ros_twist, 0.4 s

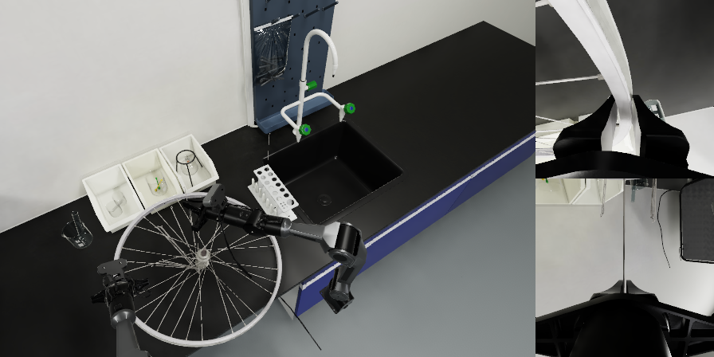R 398 8 345, 80 60 -3, -59 79 15, 3. L 377 304 133, 61 7 -79, 13 97 19, 14. Camera -236 142 1235, 51 -34 -79, -56 -83 0

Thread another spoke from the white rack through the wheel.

right_twist: {linear: {x: 0.000, y: 0.002, z: -0.005}, angular: {x: 0.00, y: 0.01, z: 0.01}}
right_gripper: {position: 0.000}
left_twist: {linear: {x: 0.000, y: 0.000, z: 0.000}, angular: {x: 0.00, y: 0.00, z: 0.00}}
left_gripper: {position: 0.009}
